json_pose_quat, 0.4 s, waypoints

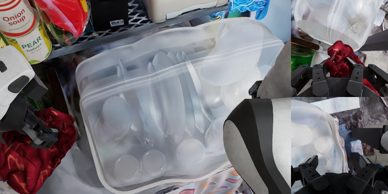R 326 -232 304, -2 -1 -100, -100 -1 2, 85. L 373 172 329, 4 -32 -95, -83 -54 15, 30. Camera 131 7 983, 40 -4 -92, -10 -99 0
{"right": {"position": [0.326, -0.232, 0.304], "rotation": [0.011, 0.711, -0.703, -0.006], "gripper": 0.085}, "left": {"position": [0.373, 0.172, 0.329], "rotation": [0.137, 0.871, -0.462, 0.093], "gripper": 0.030}}

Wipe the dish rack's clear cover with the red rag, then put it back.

{"left": {"position": [0.371, 0.174, 0.254], "rotation": [0.123, 0.875, -0.460, 0.092], "gripper": 0.000}}
